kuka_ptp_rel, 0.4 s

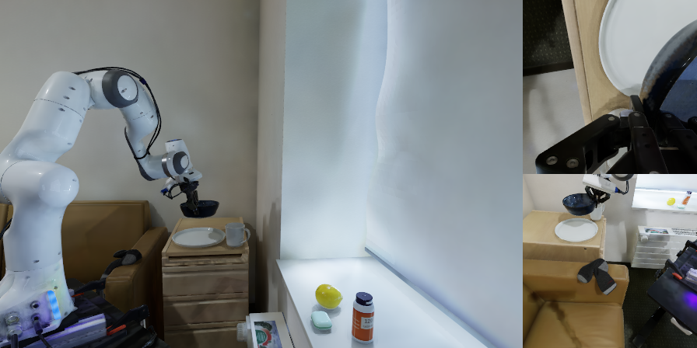R joints 16 27 0 -114 -16 158 81, 658 184 130, 32 -2 -95, 75 62 24, 10. Camera -213 -853 482, 79 60 -13, 61 -79 1

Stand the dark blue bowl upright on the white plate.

PTP_REL {A1 -0.43, A2 0.02, A3 0.62, A4 -0.02, A5 -0.62, A6 0.02, A7 0.75}
GRIP(0.0)
